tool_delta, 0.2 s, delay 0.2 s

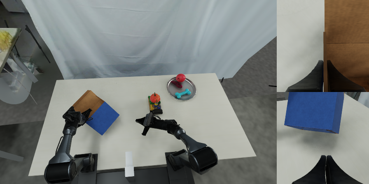R 22 873 363, -84 44 31, 35 -1 94, 0. L -331 903 375, -9 94 32, 62 -20 76, 3. Camera 1054, 2 83 56, 100 -3 0

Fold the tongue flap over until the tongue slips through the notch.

R501500500500500500500 L541572478479533548497
